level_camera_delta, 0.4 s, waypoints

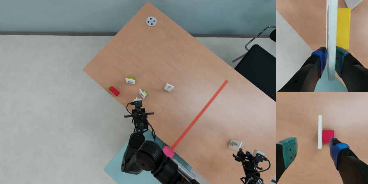R 603 1103 -156, 24 76 61, 90 6 -43, 36. L 1 1140 84, -9 89 45, 99 4 12, 5. Camera 1277, 0 99 17, 100 0 0

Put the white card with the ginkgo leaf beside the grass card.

R500500500500500500501 L551503480501523500495
